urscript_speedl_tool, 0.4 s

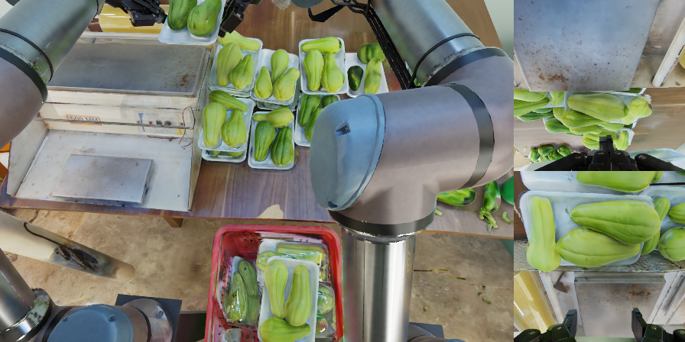R -113 482 665, -64 77 7, -12 0 -99, 61. L -249 469 669, 73 68 3, 3 -8 100, 0. Camera 752, -4 89 44, 100 5 0

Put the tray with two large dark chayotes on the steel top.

speedl(in_tool([-0.033, 0.009, 0.048, 0.00, 0.00, 0.00]), a=5) # right
rq_move(79) # right
speedl(in_tool([0.050, -0.006, -0.034, 0.00, 0.00, 0.00]), a=5) # left
rq_move(255) # left
